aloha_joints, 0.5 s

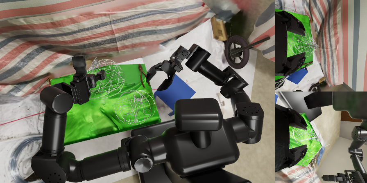R joints -43 -27 43 -108 -13 7 85, 312 79 279, -46 74 -50, 68 65 33, 68. L joints 53 88 83 -114 138 68 46, 435 376 375, 61 -9 -79, -14 -99 0, 74. Camera 78 220 1216, 23 -6 -97, -24 -97 0
[0.925, 1.544, 1.441, -1.996, 2.404, 1.192, 0.808, 0.90, -0.749, -0.474, 0.754, -1.879, -0.230, 0.125, 1.489, 0.82]

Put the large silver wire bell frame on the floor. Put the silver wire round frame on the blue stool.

[1.024, 1.616, 1.337, -1.981, 2.178, 1.009, 0.639, 0.91, -0.697, -0.408, 0.857, -1.902, -0.128, 0.144, 1.389, 0.82]
